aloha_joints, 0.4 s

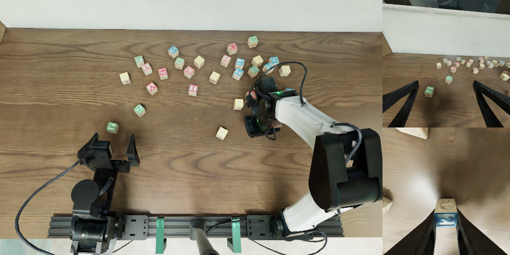R joints 8 106 62 -46 0 -1, 310 -204 20, -1 0 -100, 17 -99 0, 30. L joints -3 1 2 -9 0 -4, 242 237 170, 99 -5 -14, -4 -100 6, 100. Camera 63 34 787, 32 -2 -95, 0 -100 2
[-0.058, 0.018, 0.034, -0.152, -0.001, -0.067, 0.99, 0.141, 1.848, 1.091, -0.811, -0.006, -0.023, 0.30]

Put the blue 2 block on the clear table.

[-0.058, 0.018, 0.034, -0.152, -0.001, -0.067, 0.99, 0.210, 1.713, 1.108, -0.832, 0.002, -0.207, 0.00]
